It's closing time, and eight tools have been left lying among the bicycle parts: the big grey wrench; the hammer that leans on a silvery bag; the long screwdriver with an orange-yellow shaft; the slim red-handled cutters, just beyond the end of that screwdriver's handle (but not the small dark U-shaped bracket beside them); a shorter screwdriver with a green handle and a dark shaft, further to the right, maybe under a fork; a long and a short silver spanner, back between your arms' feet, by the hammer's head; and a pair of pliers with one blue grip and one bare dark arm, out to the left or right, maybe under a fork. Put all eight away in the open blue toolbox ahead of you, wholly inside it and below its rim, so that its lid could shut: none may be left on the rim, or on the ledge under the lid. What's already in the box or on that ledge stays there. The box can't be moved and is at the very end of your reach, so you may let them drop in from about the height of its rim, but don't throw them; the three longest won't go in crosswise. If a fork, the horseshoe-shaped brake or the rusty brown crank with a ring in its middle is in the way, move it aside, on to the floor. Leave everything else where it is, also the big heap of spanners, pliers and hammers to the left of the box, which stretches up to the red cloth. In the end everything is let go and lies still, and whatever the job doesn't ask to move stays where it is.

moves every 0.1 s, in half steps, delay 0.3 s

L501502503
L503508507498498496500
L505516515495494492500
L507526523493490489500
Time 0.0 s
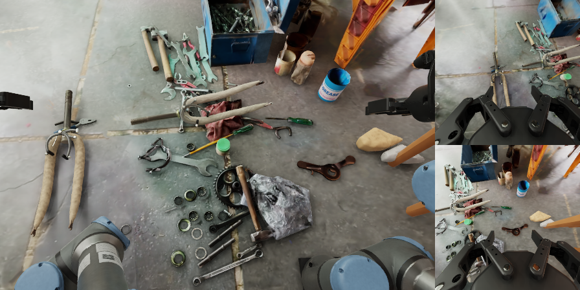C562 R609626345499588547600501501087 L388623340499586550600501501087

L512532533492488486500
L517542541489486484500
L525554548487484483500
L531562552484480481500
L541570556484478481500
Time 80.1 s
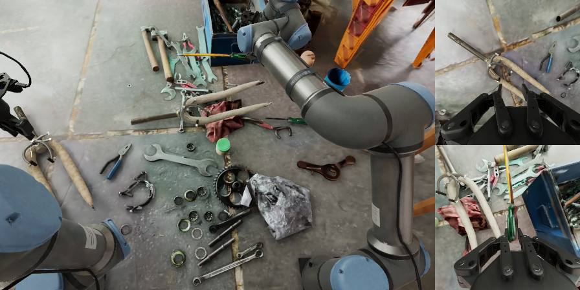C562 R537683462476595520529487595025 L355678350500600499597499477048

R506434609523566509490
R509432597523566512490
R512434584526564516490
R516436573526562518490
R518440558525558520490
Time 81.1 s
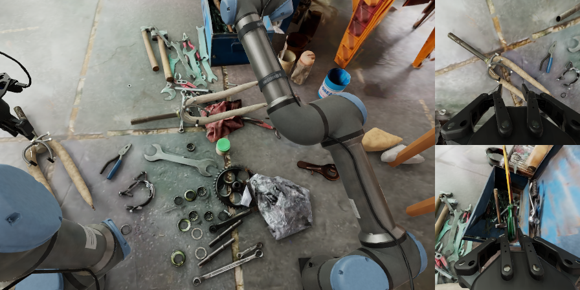C562 R542651503500576565596482521025 L355678350500600499597499477048

R518460504519530519490
R516472500514524516490
R510478499510516511490
R507488500506510506490
R503496499
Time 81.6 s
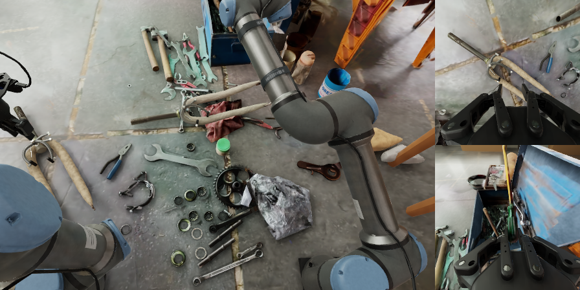C562 R547642505508566575600497493025 L355678350500600499597499477048

hold
hold
hold
hold
R495552516
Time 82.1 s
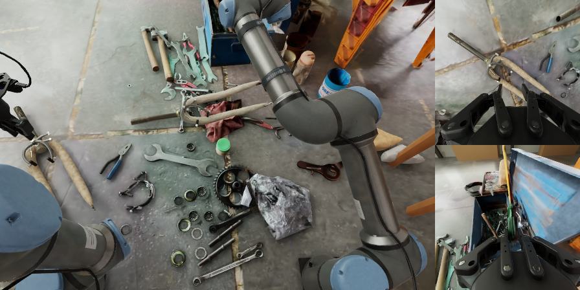C562 R548641505509564576599499489025 L355678350500600499597499477048

R490668550
R491776572
R496716552
R501648529
R501562510
R502548508
R504506500
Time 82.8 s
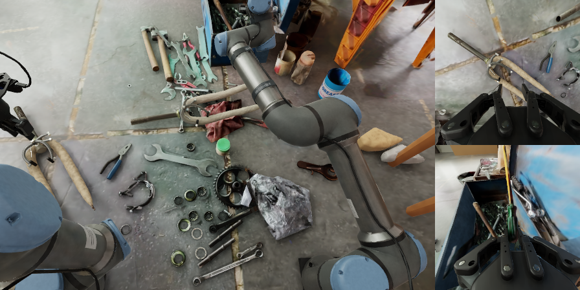C562 R546677515509564576599500489025 L355678350500600499597499477048

R503504499
R503504499
hold
hold
R502498501500500500525
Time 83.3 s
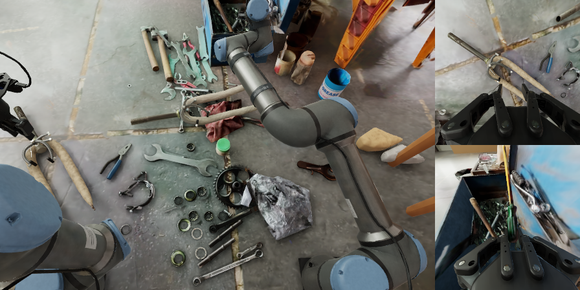C562 R546683515509564576599499489025 L355678350500600499597499477048

R502498501500500500525
R500498500500500500525
R500504500498500499518
R493494496500500500506
R486482492
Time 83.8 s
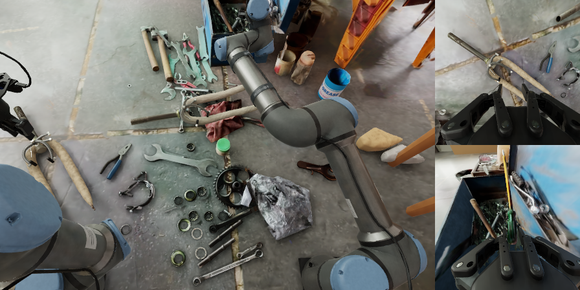C562 R547683516509564576599499489044 L355678350500600499597499477048

R481480489
R484476492
R484478492
R483476490
R481470489
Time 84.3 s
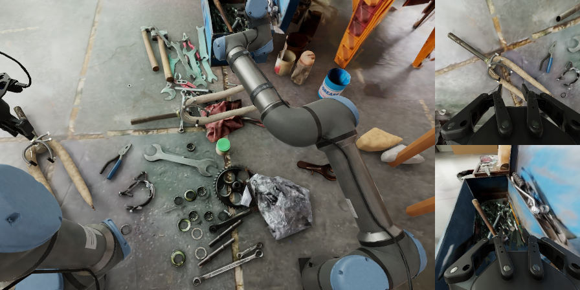C562 R545680514509564576599499489050 L355678350500600499597499477048

R485476491
R485476491
R483474490
R481472489
R484478492
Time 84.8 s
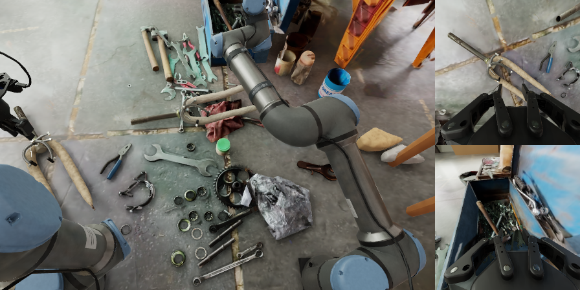C562 R541675512509564576599499489050 L355678350500600499597499477048

R485478491
R483474490
R480472487
R482476491
R484474492
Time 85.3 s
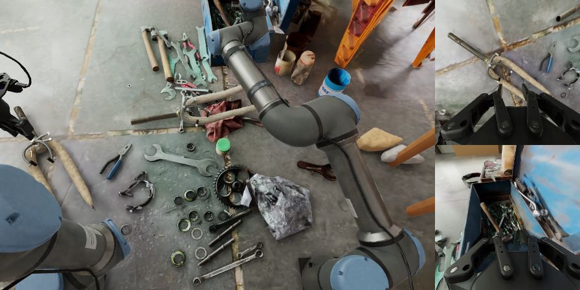C562 R538670510509564576599499489050 L355678350500600499597499477048

R485472491
R481470489
R485476491
R485478491
R483474490
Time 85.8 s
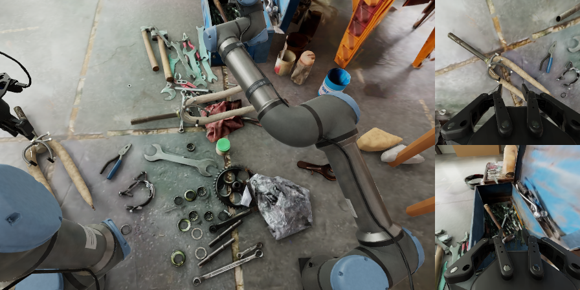C562 R534664508509564576599499489050 L355678350500600499597499477048

R480468487
R484474492
R491484495
R497494498
R498504499
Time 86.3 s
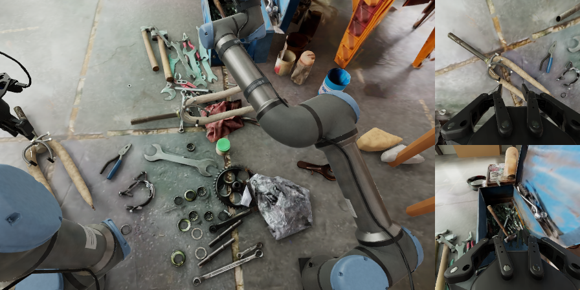C562 R531659506509564576599499489050 L355678350500600499597499477048

hold
hold
R498504499
R498504499
hold
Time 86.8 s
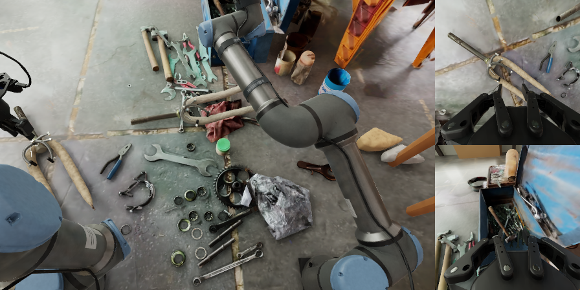C562 R531658506509564576599500489050 L355678350500600499597499477048

R500496500
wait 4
R503500499498498499500
R509508496494494494500
R521516492490490489500
R537526485485484482500
R548536475481480477500
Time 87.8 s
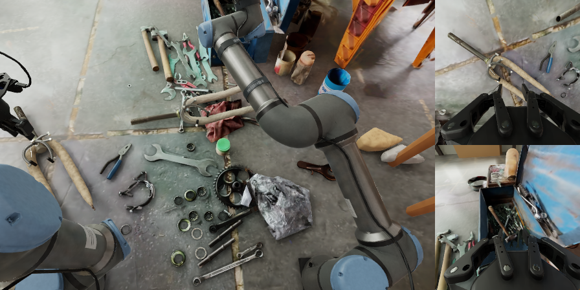C562 R531659505509565576599498490050 L355678350500600499597499477048

R559544466478472470500
R569550456475468468500
R578556445471462466500
R586560433467460466500
R592566418464456466500
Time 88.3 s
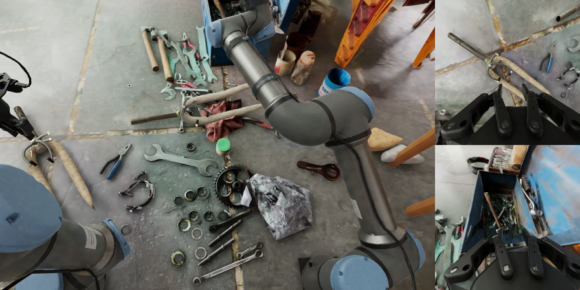C562 R541667499509574567597479509050 L355678350500600499597499477048

R597570402463454468500
R599572387463450473500
R599572373462448474500
R598570363461446479500
R597570353462446481500
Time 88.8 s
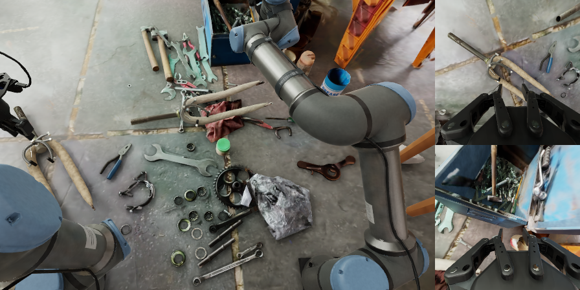C562 R562681480510587548580464548050 L355678350500600499597499477048

R592566345463448487500
R585564341466450491500
R577560340468452495500
R569556345469454497500
R559548353472458499500
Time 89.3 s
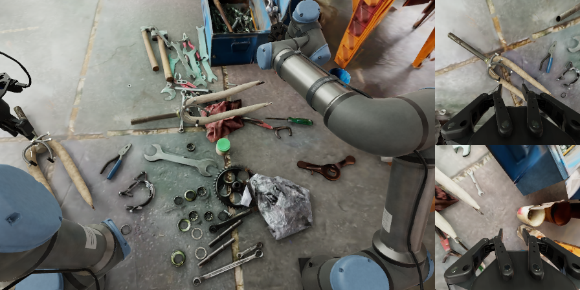C562 R582697447507597525547475585050 L355678350500600499597499477048

R552542365476464501500
R543538381482470503500
R533530400484476504500
R523522425489482503500
R514514455492488502500
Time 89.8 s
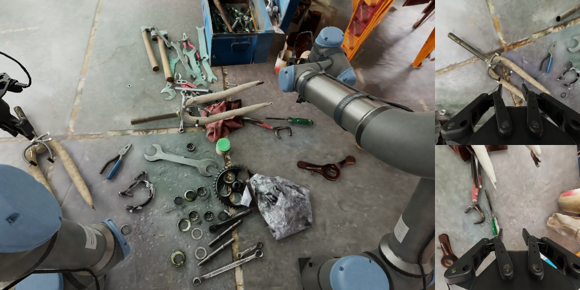C562 R595707415502600506518494598050 L355678350500600499597499477048

R507508481497494501500
R502502497
hold
hold
hold
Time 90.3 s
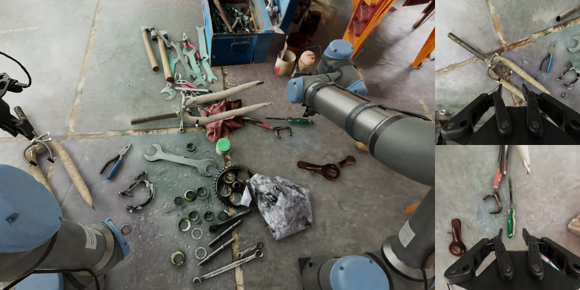C562 R598710405500600500509500600050 L355678350500600499597499477048

R501504498
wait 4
R503512499500502500494
R503524499500506500494
R503534502500508500494
R502524501
R502524501
R502524501
R502528501500504500500
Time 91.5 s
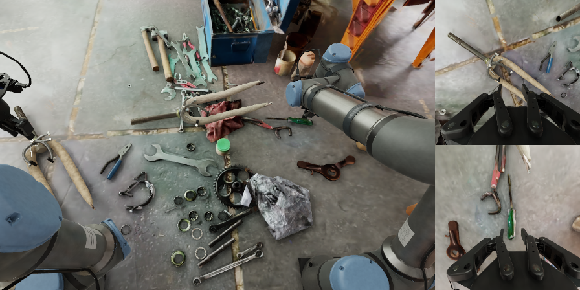C562 R599714405500600500512499599044 L355678350500600499597499477048

R502524501
R500522500
R500522500
R500520500
R500518500
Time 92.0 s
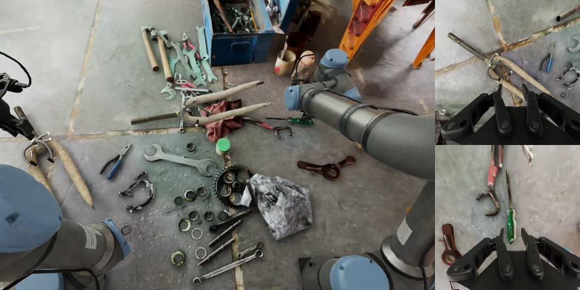C562 R599719405500600501514499599044 L355678350500600499597499477048

R500516500
R501514498
R500510500
R500510500
R500510500
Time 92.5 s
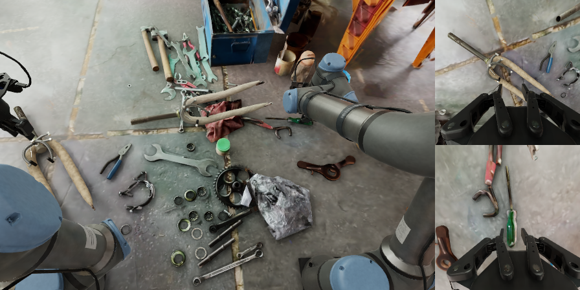C562 R599723405500600501514499599044 L355678350500600499597499477048

R500510500
R500510500
R500508500
R500508500
R500506500
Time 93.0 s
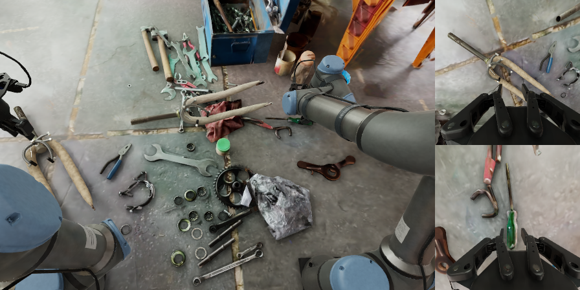C562 R599725405500600501514499599044 L355678350500600499597499477048

R500508500
R500506500
R500506500
R500506500
R500506500
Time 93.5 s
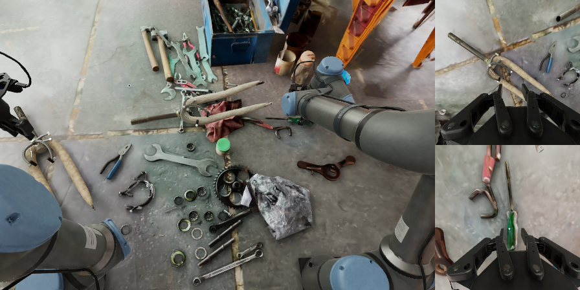C562 R599727405500600501514499599044 L355678350500600499597499477048

R500508500
R500506500
R500508500
R500506500
R500504500
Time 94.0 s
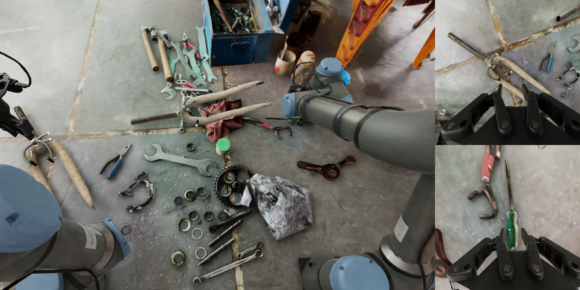C562 R599728405500600501514499599044 L355678350500600499597499477048

hold
hold
hold
R501500498500500500460
R501500498500500500460
R500500500500500500460
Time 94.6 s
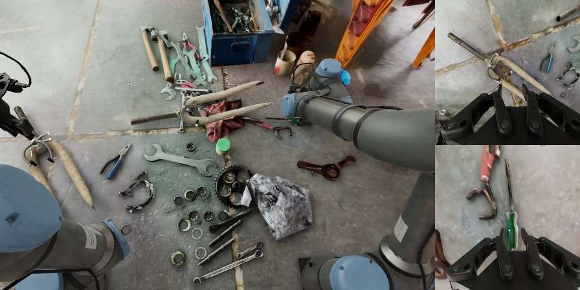C562 R599729406500600501514499599044 L355678350500600499597499477048

R499500502500500500471
R499500502500500500472
R500500500500500500472
hold
hold
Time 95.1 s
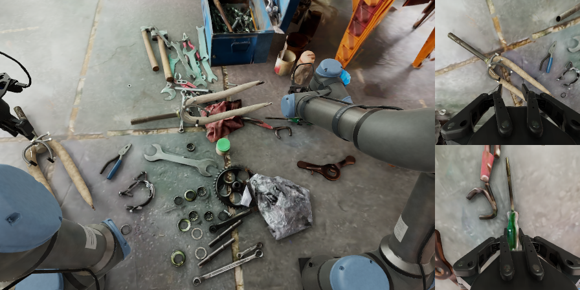C562 R599729405500600500514500599028 L355678350500600499597499477048

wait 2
R500488500
R500476500
R500464500
R499472502
R499472502
R500470500
R500462500
R500472500
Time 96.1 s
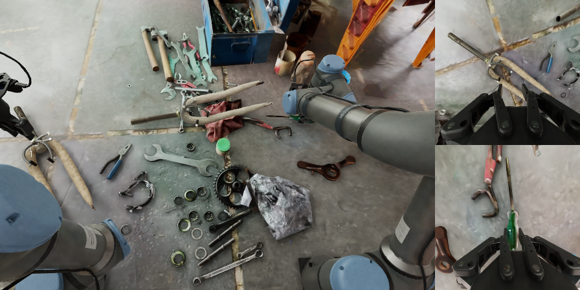C562 R599724405500600500514500599028 L355678350500600499597499477048

R499472502
R499470502
R499462502
R500472500
R500472500
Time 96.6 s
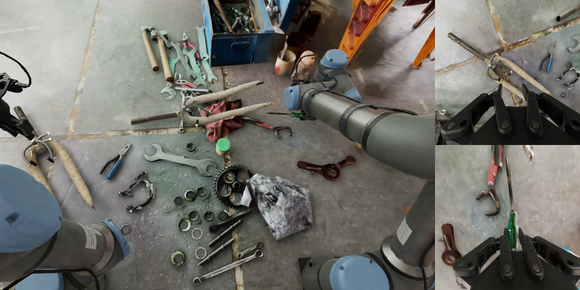C562 R599717405500600500514500599028 L355678350500600499597499477048

R500470500
R499464502
R499472502
R499472502
R500470500
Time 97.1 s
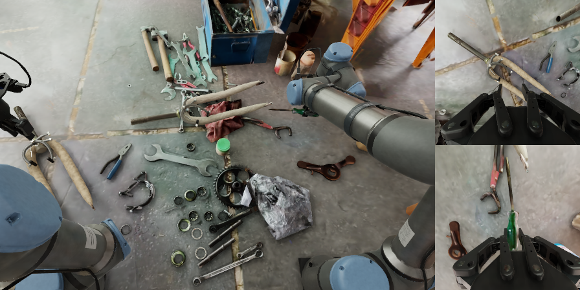C562 R599711405500600500514500599028 L355678350500600499597499477048

R500464500
R500472500
R499482502
R499494502
hold
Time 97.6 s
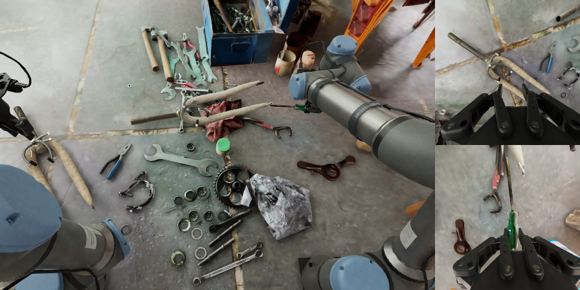C562 R599705405500600500514500599028 L355678350500600499597499477048

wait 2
R498496508500502500490
R494492529505506499490
R484486561511512497490
R475482595518518497490
R464474624523524497490
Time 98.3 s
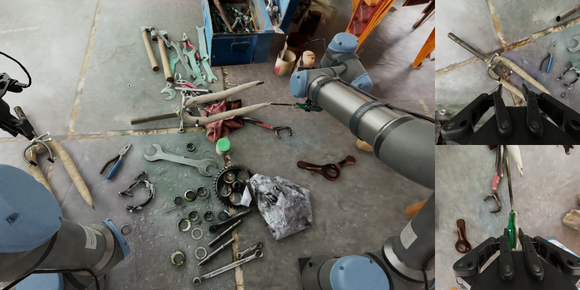C562 R599703407500600501515499599028 L355678350500600499597499477048

R454468648528530496490
R444462665533536499490
R432456676538540502490
R423450683542544507490
R413444684545546511490
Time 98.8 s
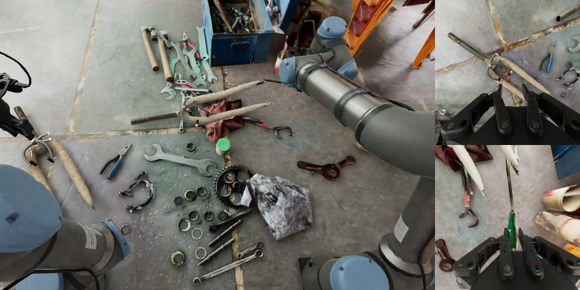C562 R591696435505598520534480592028 L355678350500600499597499477048

R407440682546548517490
R402436672547550522490
R397436660549550528490
R396434643548548532490
R397434627548544536490
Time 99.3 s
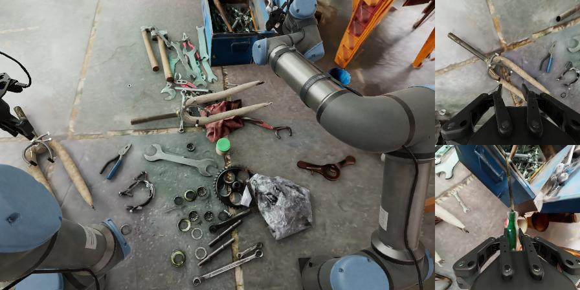C562 R571683477508586550566457562028 L355678350500600499597499477048

R399438607546542540490
R406444588545538542490
R414446572542536542490
R423452554538530542490
R431458540533526539490
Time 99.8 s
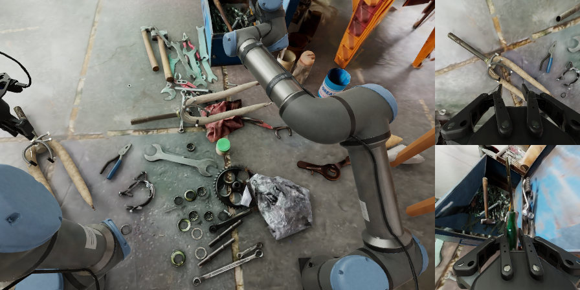C562 R549667505509564576592466518028 L355678350500600499597499477048

R444466527527520536490
R455474519522518530490
R468482511517512522490
R480490506511508513490
R490500501504502505490
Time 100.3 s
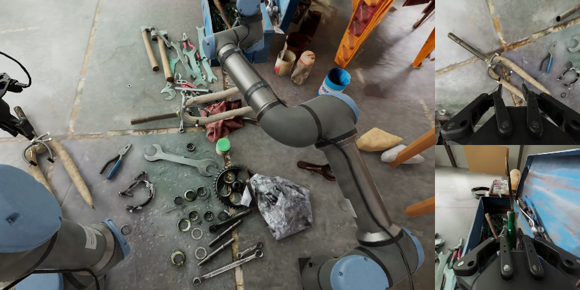C562 R534657513509546588600494493028 L355678350500600499597499477048

hold
R498506499
hold
hold
hold
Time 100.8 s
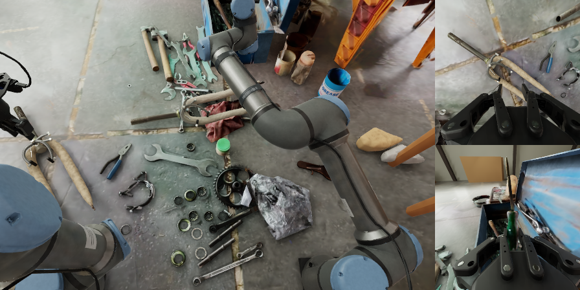C562 R532656514510543590599500490028 L355678350500600499597499477048

R527542517
R583626544
R611664552
R579618532
R525542508
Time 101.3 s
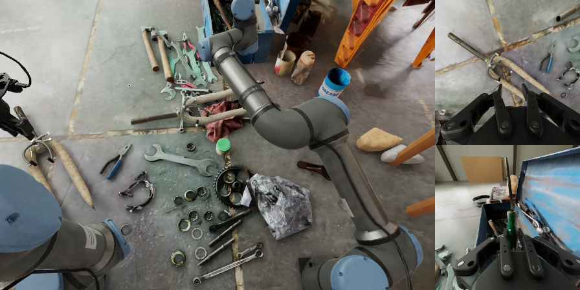C562 R536663517509542590600500490028 L355678350500600499597499477048

R502508501
R502504501
R502506501
R502508501
R502506501
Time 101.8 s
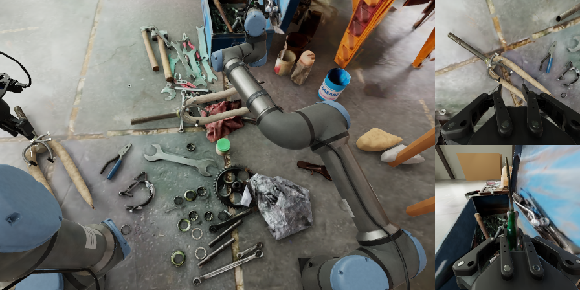C562 R546677521509542590599500490028 L355678350500600499597499477048

hold
hold
hold
R500500500500500500525
R500500500500500500525
R500498500500500500525
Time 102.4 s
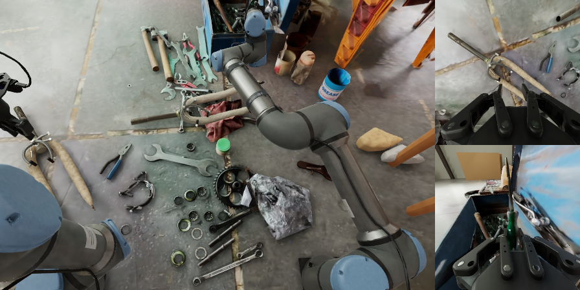C562 R546678521509543590599500490028 L355678350500600499597499477048

R500498500500500500517
R501486498500500500506
R499476497
R499470497
R499466497
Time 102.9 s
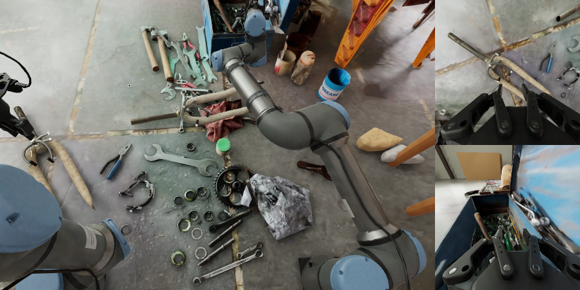C562 R546678521509543590599500490053 L355678350500600499597499477048

R499462497
R499462497
R499466497
R499462497
R499462497
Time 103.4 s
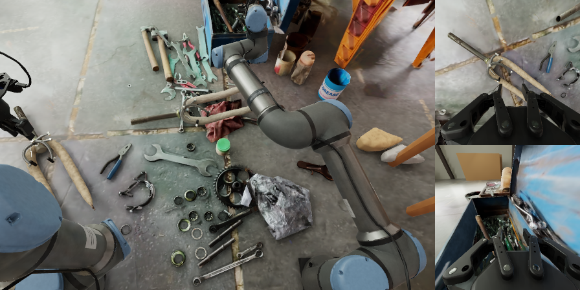C562 R546672520509543590599499490053 L355678350500600499597499477048

R499474497
R498486499
R498492499
R498492499
hold
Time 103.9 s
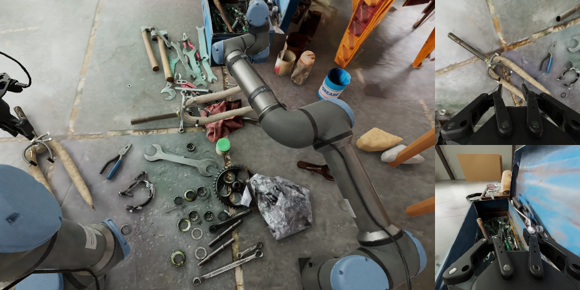C562 R546667520509543590599499490053 L355678350500600499597499477048

hold
R498494499
R498496499
hold
hold
